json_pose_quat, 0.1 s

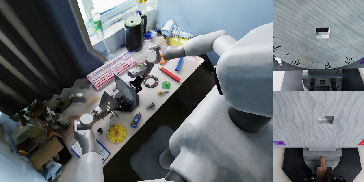R 431 -32 40, -3 71 -70, 100 3 -2, 16. L 430 40 36, 2 -92 -39, -100 -2 0, 26. Camera 91 256 798, 37 -36 -85, -69 -72 0
{"right": {"position": [0.431, -0.032, 0.040], "rotation": [0.284, -0.646, -0.657, -0.264], "gripper": 0.016}, "left": {"position": [0.430, 0.040, 0.036], "rotation": [0.387, 0.597, -0.582, 0.394], "gripper": 0.026}}

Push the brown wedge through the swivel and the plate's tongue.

{"right": {"position": [0.431, -0.026, 0.041], "rotation": [0.286, -0.645, -0.657, -0.265], "gripper": 0.000}}
